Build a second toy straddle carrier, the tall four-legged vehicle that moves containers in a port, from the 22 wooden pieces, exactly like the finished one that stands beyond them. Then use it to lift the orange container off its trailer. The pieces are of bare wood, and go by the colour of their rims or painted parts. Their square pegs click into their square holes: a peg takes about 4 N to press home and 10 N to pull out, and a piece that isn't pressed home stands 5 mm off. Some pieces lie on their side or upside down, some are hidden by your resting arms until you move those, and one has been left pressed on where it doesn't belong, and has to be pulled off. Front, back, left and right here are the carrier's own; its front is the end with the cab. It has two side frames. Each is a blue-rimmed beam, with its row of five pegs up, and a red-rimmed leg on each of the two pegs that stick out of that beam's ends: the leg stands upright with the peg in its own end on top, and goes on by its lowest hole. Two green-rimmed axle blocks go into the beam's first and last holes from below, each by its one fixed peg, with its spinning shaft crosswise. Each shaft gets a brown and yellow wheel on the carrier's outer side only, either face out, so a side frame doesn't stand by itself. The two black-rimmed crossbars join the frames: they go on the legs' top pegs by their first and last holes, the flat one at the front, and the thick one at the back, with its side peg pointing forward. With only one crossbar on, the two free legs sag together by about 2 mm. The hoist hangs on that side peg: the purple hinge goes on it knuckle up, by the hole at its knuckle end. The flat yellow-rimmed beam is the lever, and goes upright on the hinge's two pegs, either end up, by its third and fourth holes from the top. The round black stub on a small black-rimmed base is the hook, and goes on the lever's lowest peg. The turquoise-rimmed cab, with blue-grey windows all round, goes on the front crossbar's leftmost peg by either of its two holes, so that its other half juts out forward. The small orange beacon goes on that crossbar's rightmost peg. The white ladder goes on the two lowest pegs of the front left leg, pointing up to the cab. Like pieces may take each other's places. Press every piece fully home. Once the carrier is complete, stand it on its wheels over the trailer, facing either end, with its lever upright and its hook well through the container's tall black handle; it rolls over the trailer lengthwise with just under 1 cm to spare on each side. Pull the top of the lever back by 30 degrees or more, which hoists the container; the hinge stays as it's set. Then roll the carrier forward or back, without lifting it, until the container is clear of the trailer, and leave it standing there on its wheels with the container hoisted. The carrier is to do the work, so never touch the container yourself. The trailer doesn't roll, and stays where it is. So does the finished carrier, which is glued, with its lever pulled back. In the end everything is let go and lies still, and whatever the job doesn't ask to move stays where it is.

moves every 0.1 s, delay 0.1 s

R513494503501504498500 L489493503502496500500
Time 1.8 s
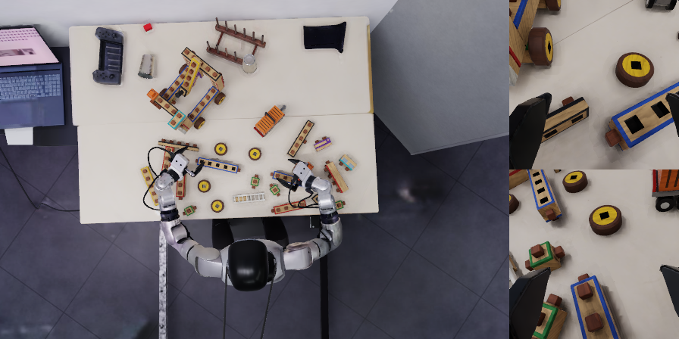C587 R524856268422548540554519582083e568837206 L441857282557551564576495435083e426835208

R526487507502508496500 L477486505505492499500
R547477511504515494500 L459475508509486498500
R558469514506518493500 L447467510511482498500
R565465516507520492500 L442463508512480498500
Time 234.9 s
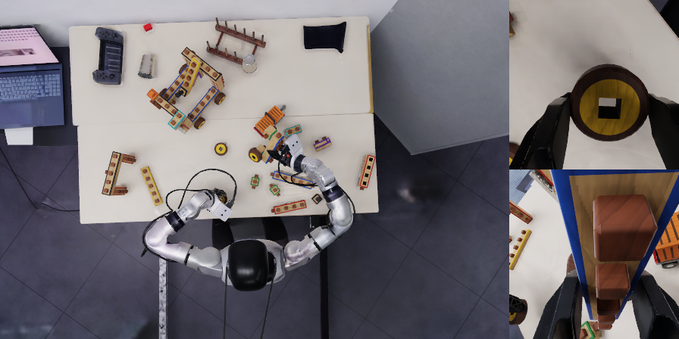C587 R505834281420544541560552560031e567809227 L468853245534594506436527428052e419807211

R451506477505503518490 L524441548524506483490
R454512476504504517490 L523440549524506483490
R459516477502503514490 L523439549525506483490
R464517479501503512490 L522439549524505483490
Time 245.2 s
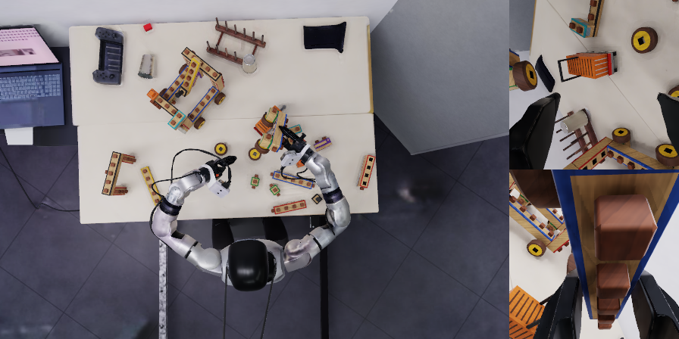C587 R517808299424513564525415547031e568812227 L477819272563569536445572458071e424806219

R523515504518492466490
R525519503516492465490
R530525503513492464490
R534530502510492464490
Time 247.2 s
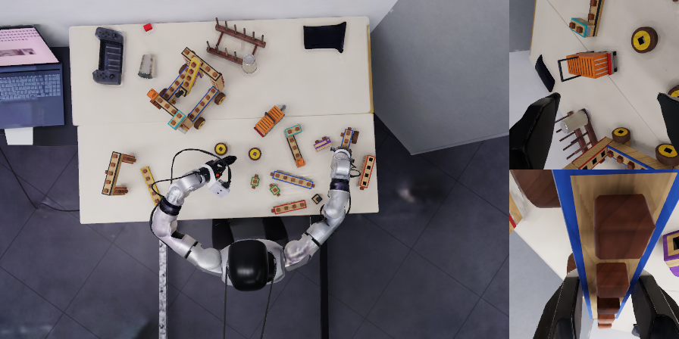C587 R586864288532588536406525524031e562808233 L477819272563569536445572458071e424806219

R512503500502503497490
R512501498501503498490
R511500497500503498490
R511501496500502498490
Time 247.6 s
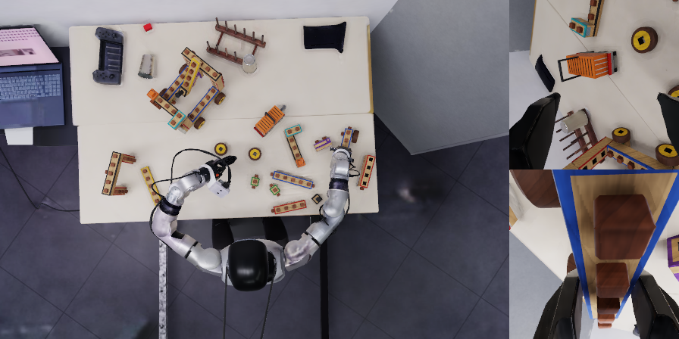C587 R586865289533587537406525525031e562809233 L477819272563569536445572458071e424806219

R511501496
R510501496
R511501495499503498490
R510501495499503498490
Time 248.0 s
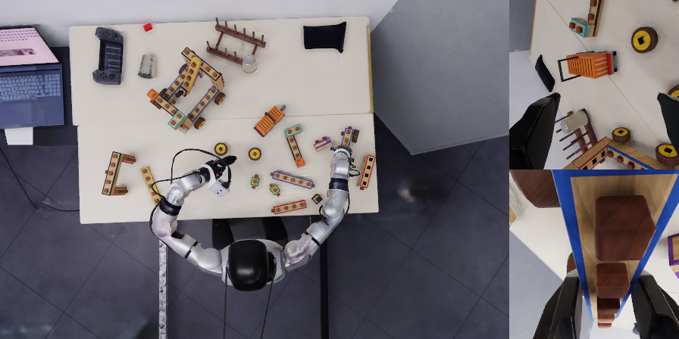C587 R587865289533586538407525525031e562809233 L477819272563569536445572458071e424806219

R509501495499502498490
R505500497
R504500497
R503500498
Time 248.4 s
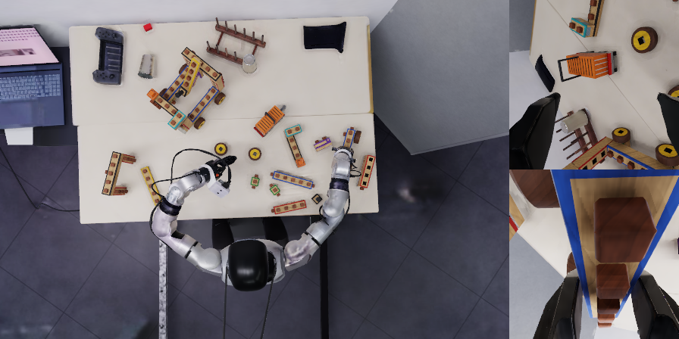C587 R588865288535586537407526526031e562809233 L477819272563569536445572458071e424806219

R502500498
hold
hold
hold
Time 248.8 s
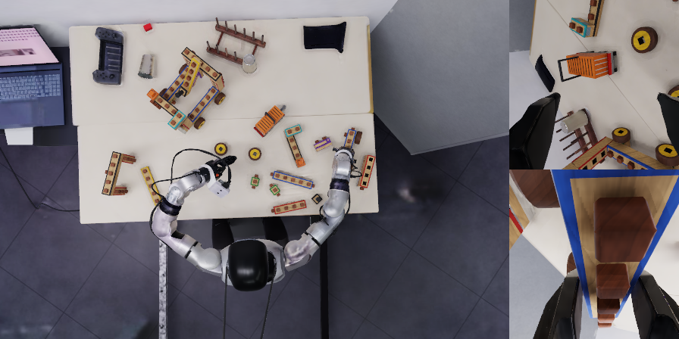C587 R589865288535586537407527526031e562809233 L477819272563569536445572458071e424806219

hold
R499500500500500500521
R499500501500500500521
R499499501501500501518
R497498504
R495499505
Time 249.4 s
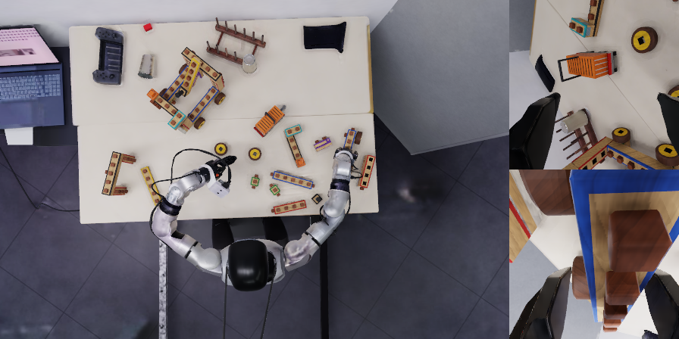C587 R590865287536586535408528527052e562809233 L477819272563569536445572458071e424806219

R496499503
R497499502
R495492499
R495485494
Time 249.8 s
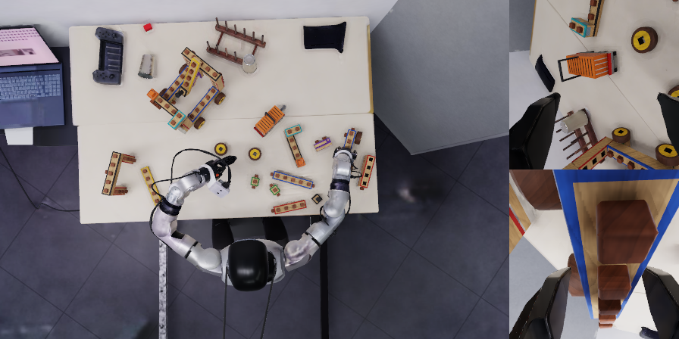C587 R589863287536586537408527527052e564807231 L477819272563569536445572458071e424806219

R486477487499501501500
R478473483498502503500
R463472469494509511500
R452473457492515518500
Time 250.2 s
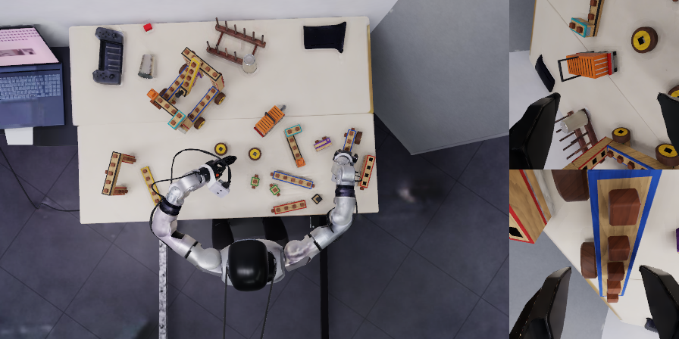C587 R584854279536588530410525535052e570802224 L477819272563569536445572458071e424806219

R443479449489520524500
R439482447489523527500
R439491447487526529500
R442498446486529529500
